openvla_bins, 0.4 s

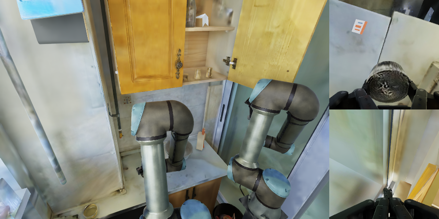R 553 -111 962, 11 -96 24, -99 -8 14, 0. L -133 432 1108, -18 71 69, -82 29 -50, 65. Camera 1055, 0 -87 -49

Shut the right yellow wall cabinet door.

129 117 122 127 128 128 0 117 135 117 127 125 126 71
